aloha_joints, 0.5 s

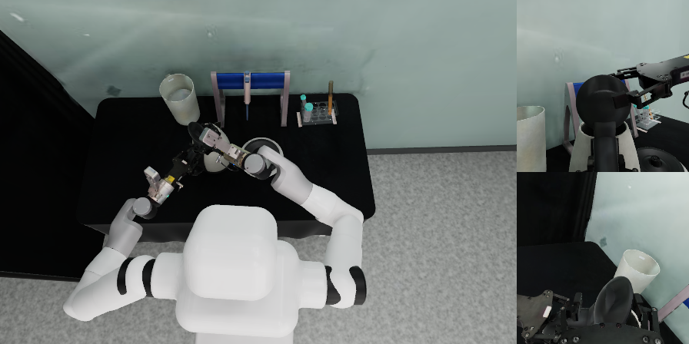R joints 44 19 -58 -103 31 35 0, 462 174 289, 53 80 -26, 84 -47 26, 69. L joints 21 46 7 -105 -40 -17 -16, 437 216 186, 84 -54 2, -54 -84 0, 34. Camera -26 -49 1210, 37 2 -93, 4 -100 -1
[0.366, 0.797, 0.130, -1.833, -0.699, -0.300, -0.283, 0.49, 0.770, 0.324, -1.013, -1.802, 0.546, 0.604, -0.004, 1.00]

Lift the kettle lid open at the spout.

[0.372, 0.803, 0.131, -1.841, -0.700, -0.286, -0.280, 0.00, 0.901, 0.375, -1.213, -1.863, 0.299, 0.587, 0.018, 1.00]
